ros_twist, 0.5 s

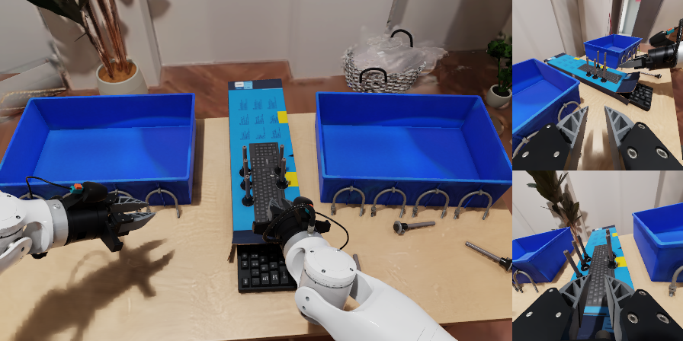R 553 -50 91, 89 23 -39, 15 -96 -23, 23. L 500 200 150, 50 -69 -52, -81 -59 0, 22. Camera 81 -5 796, 62 0 -78, 0 -100 0

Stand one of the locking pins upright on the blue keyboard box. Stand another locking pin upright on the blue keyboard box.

right_twist: {linear: {x: -0.013, y: -0.131, z: -0.005}, angular: {x: 0.55, y: 0.46, z: -0.17}}
right_gripper: {position: 0.023}
left_twist: {linear: {x: 0.000, y: 0.000, z: 0.000}, angular: {x: 0.00, y: 0.00, z: 0.00}}
left_gripper: {position: 0.023}
